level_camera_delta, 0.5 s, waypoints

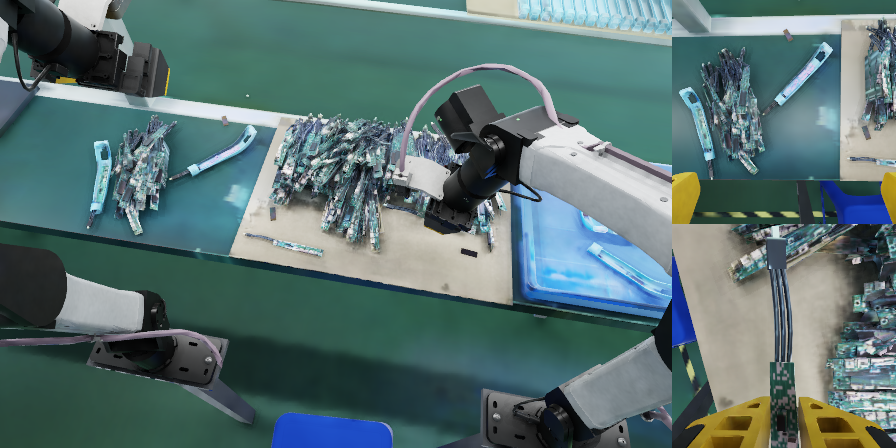R 160 592 369, -22 96 17, 35 -9 93, 13. L -289 390 458, 6 86 50, 99 3 -17, 94. Camera 718, 0 86 51, 100 0 0

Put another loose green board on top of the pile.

R516486623500573503487 L500500500
